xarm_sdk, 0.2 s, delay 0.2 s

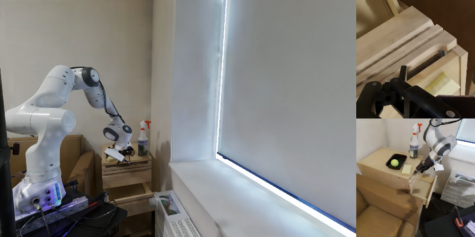R 547 214 28, 14 58 -80, -43 77 48, 89. Camera -369 -813 534, 88 46 -13, 46 -88 3
arm.set_servo_cartesian([546.8, 213.7, 27.7, 149.1, 20.7, -162.9])
arm.set_gripper_position(850)

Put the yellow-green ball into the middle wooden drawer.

arm.set_servo_cartesian([614.8, 272.7, 86.2, 158.3, 22.9, -160.4])
